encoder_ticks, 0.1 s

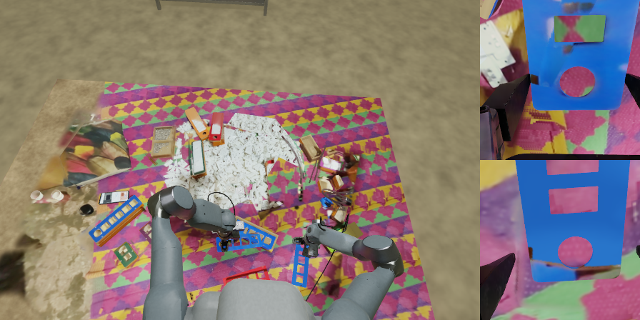R joints -1 48 -94 71 -46 20 -27, 365 -314 7, 0 0 -100, 15 99 0, 101. L joints -21 -76 118 -85 -84 36 8, 330 131 92, -14 7 -99, -97 -21 13, 79. Camera 75 45 1513, 47 2 -88, 6 -100 1
2031,2596,973,2850,1527,2279,1746,101,1812,1188,3391,1083,1088,2456,2135,79

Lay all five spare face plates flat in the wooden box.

2031,2596,973,2850,1527,2279,1746,101,1801,1116,3418,1147,1165,2434,2233,66
